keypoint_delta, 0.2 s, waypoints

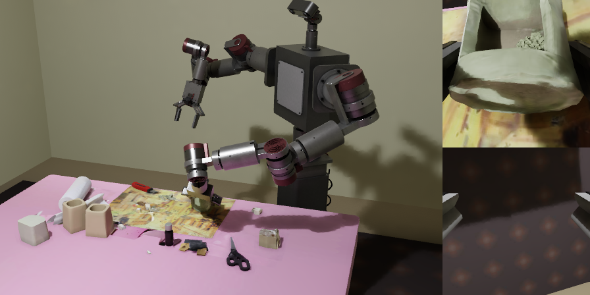R -168 725 2285, -28 95 -11, -86 -20 47, 82. L -68 837 1732, 1 61 79, 96 22 -18, 71. Camera 869, 0 34 94, 100 0 0

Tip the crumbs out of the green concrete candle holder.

R499500500 L503490497457491508537508492
